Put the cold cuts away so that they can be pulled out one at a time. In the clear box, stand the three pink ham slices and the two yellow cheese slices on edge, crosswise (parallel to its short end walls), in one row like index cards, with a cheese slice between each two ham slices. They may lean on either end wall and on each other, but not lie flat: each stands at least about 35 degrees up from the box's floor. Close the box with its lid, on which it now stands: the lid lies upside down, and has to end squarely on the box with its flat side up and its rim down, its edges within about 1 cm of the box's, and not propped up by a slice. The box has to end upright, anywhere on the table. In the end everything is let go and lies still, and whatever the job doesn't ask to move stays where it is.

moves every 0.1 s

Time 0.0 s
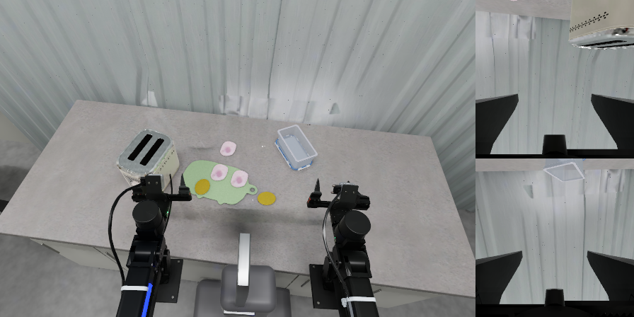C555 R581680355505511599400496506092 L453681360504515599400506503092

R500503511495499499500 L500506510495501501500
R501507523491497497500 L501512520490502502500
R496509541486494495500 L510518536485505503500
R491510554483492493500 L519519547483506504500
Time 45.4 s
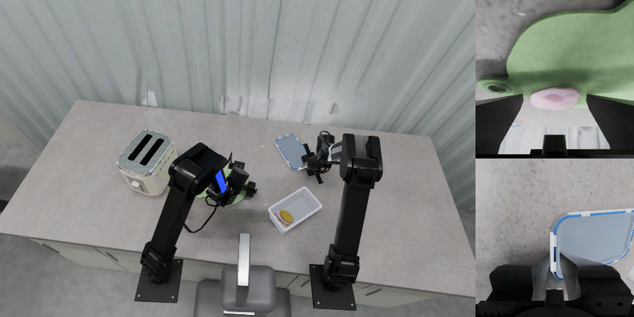C555 R580745410483590540465456583013 L509744389519572567404500527079

R500504498499500499487 L503498507519500495500
R500504497498500499488 L501501504511500497500
R501504497498500499488 L500503501506501499500
R501502497 L499503500502501500469
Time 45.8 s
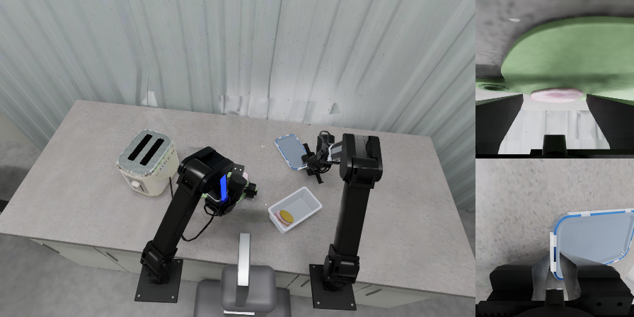C555 R580745410483590540465456583013 L510744391521562576404501526079

R501500496 L499503498500501501469
R501500496 L499503497499501500480
R501500497 L499503497499501500485
R501500497 L499501497499501500485
R501500496 L499499497499501500485
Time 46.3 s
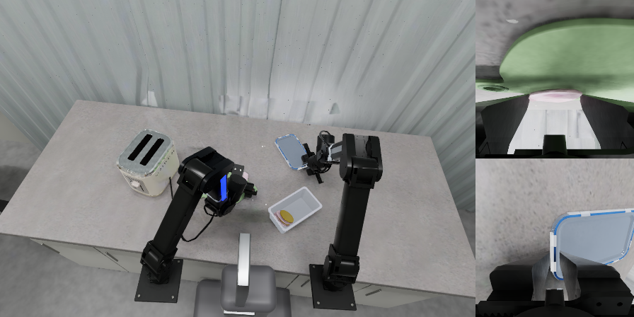C555 R580745410483590540465456583013 L510744391521561576404500527064

R501500496 L499499498
R501500497
R501500497
R501500497
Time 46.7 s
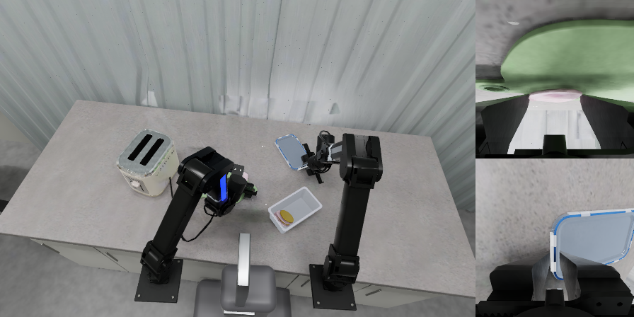C555 R580745410483590540465457583013 L510744391521561576404500527064

R501500498
hold
hold
hold
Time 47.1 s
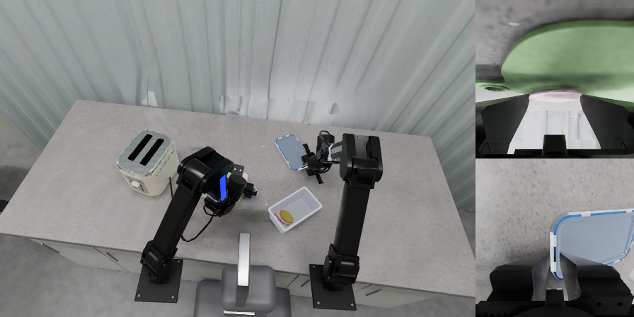C555 R580745409483591539465458584013 L510744391522562576404501527064

hold
R500493500 L500489500499500501490
R500485500 L500479500497500501490
R500470501 L503472500493501502490
R498457505503500501490 L504473497487502504490
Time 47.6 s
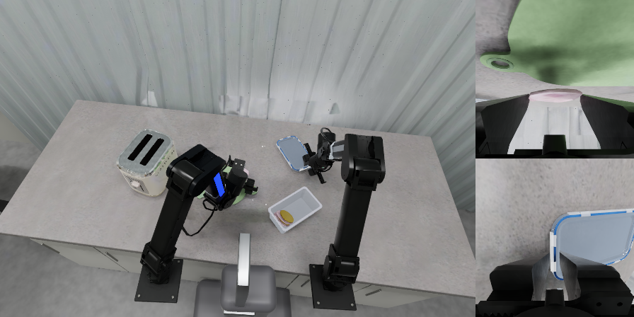C555 R581739406486593535465462586013 L511735391521566572404500529064

R497447509505499502490 L518477493483507508490
R496446510505499502490 L530481489481512512490
R496455509504499503490 L541486480479518514490
R496465508504499503490 L545487474478521516490
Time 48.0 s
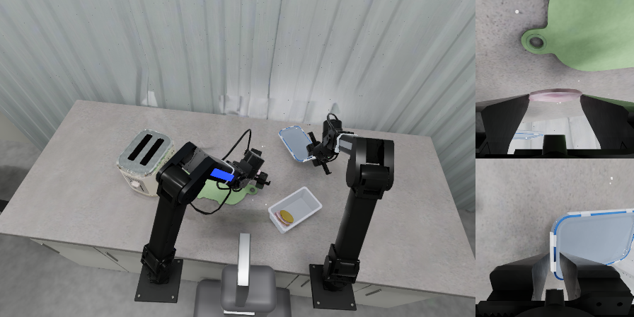C555 R581724407486592536465462585013 L523726388521582553410495544064

R496479507504499503490 L545487464477522517490
R496487509504499503490 L544488454477522517490
R496490510505499503490 L539490444478521517490
R496491511505499503490 L536489440479520516490
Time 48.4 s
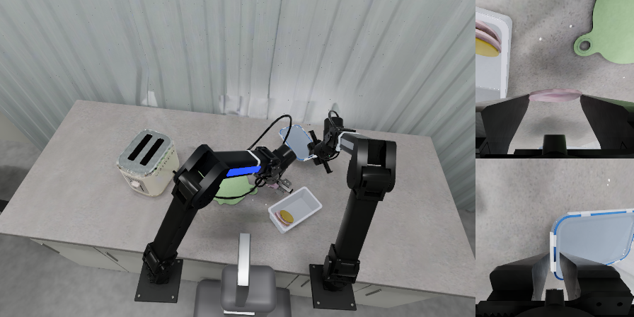C555 R581721406486593535465462586013 L541720373515596525427493568064

R496491511505499503490 L531490443482518514490
R496491511505499503490 L527490447483516513490
R497493510505500502490 L521493457487512511490
R498495506503500501490 L516495464489510509490
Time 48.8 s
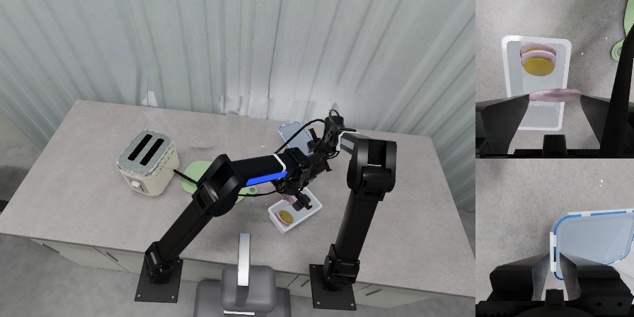C555 R580720408484591538465459584013 L552715355505600506442498581064

R499497503 L509505476492507507490
L505514485494504505490
L501530492497502503490
L501540496
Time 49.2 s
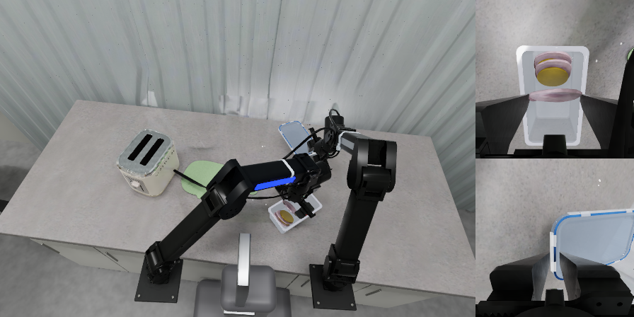C555 R580720409484591539465458584013 L554722350500600500446500584064

L502539498
L502533499
L502523499
L502519499
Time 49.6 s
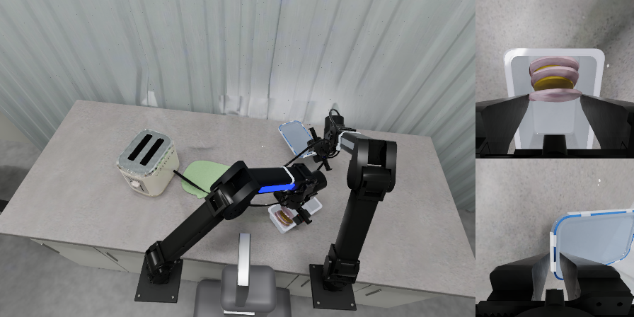C555 R580720409484591539465458584013 L554733350500600500446500584064

L501512499
L500507499
L499504499
L499503499
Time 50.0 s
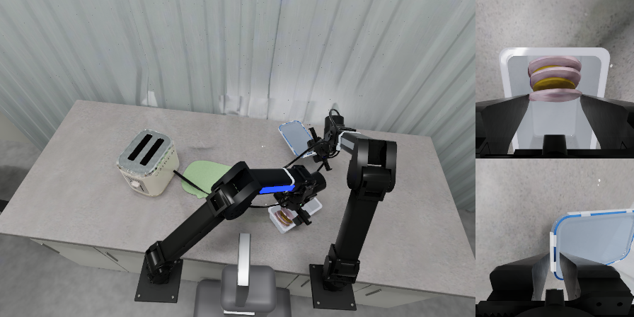C555 R580720409484591539465458584013 L554734350500600501446500584064

L499503499
L499503499
L499502499
hold
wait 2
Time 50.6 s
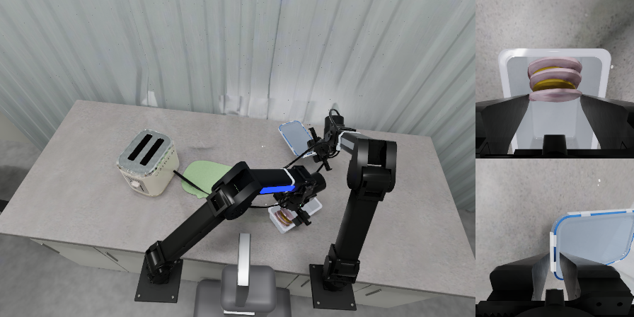C555 R580720409484591539465458584013 L554735350500600500446500584064

L500500500500500500514
L500500500500500500505
hold
hold
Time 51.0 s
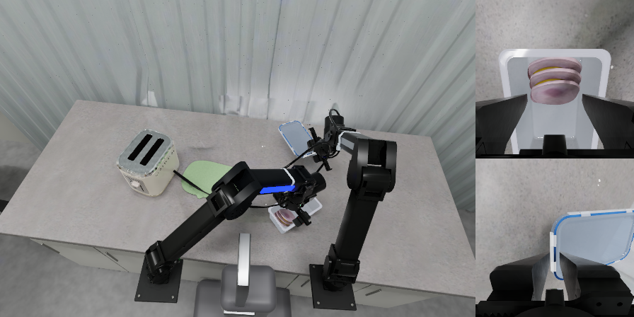C555 R580720409484591539465458584013 L554735350500600500447500585069

hold
hold
L500488500
L500475500
L500465501
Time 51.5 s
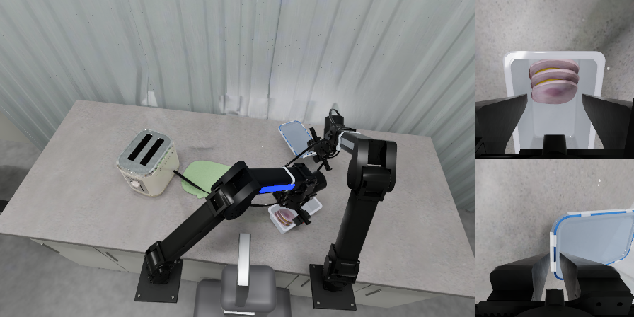C555 R580720409484591539465458584013 L554731350499600499447500585069

L500462501500499498500
R495500498501493501490 L489472504499496495500
R490500496501486502490 L479480508497492491500
R483500492501477504490 L469484516496486484493
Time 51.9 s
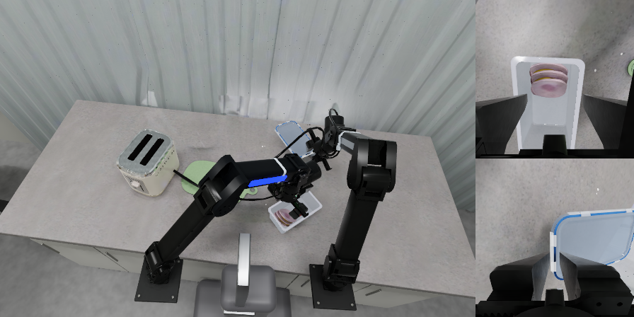C555 R578719408478590538458456579013 L547722351506600496442506581067

R480501490501472504490 L466485520495482478493
R478502489502469505490 L469484520495480475493
R477504488502467505490 L474484519495480474500
R477503487502467505490 L476485517495480473495
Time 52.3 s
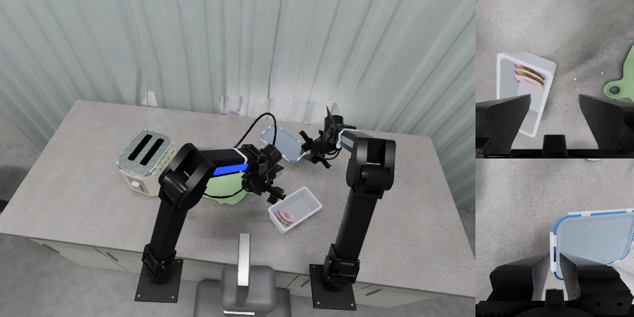C555 R571718406463588530437452561013 L534718357530595493429527564060

R476503487502467505490 L477485516495479473500
R475502486501467506490 L478484516495479473495
R475503485501467506490 L478483517495480473500
R476502484501467506490 L478483517495480473495
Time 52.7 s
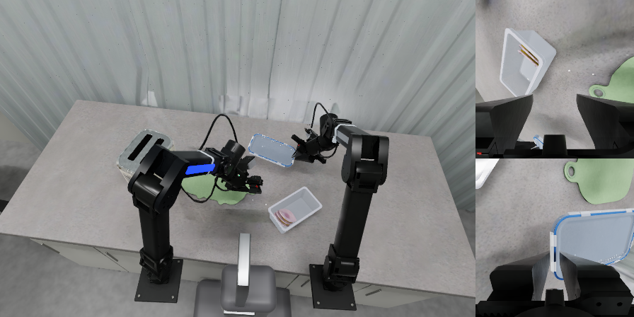C555 R562718402448584513420446527013 L522714363562578498427558536054

R476502484501467506490 L477483517495480473500
R475502483501467507490 L477482516495480474495
R476502483500467507490 L476481517496479474500
R478501484500470507490 L475480517496479474495
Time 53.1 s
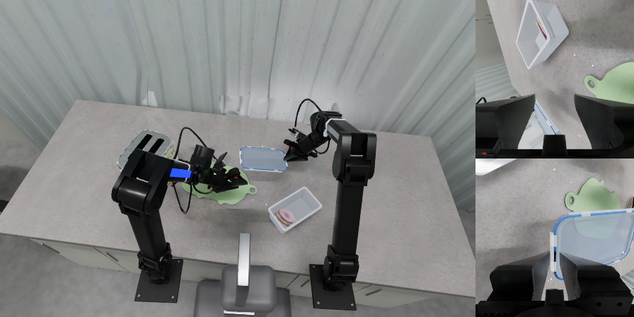C555 R553719399442581493419442493013 L511711368581557512442581510048

R480501484499473507490 L474480518496480473500
R484500485499478506490 L476480517497482475500
R486501486498482506490 L478482515497483478500
R492501490498490504490 L483484512499487483500
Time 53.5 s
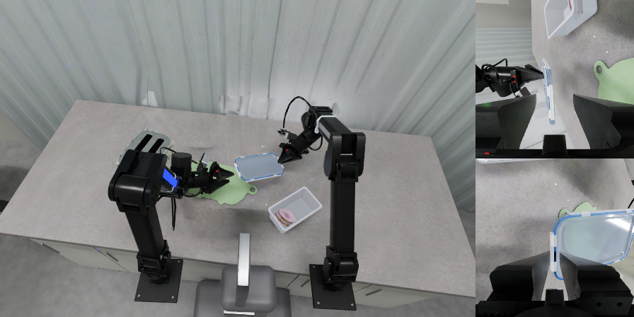C555 R548718396442579479426439472013 L502707374589534530467594492046

R496501493498496503490 L487486510500490487500
R498501495498499502490 L494489505501495492500
R498501495498499502490 L498492502502499496500
R498501495497500502490 L501494500
